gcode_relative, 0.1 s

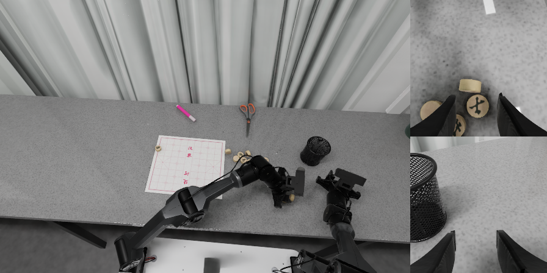R 301 -433 78, 84 -34 -43, -38 -92 0, 38. L 224 -245 57, -5 -58 -81, -98 20 -9, 36. Camera -116 43 905, 56 3 -82, 6 -100 0

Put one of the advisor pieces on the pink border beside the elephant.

T1 G91 G1 X0.0 Y0.0 Z0.0 A0.0 B0.0 C0.0 S36.5
T2 G91 G1 X-0.4 Y-0.2 Z-1.6 A0.0 B0.0 C0.0 S35.6
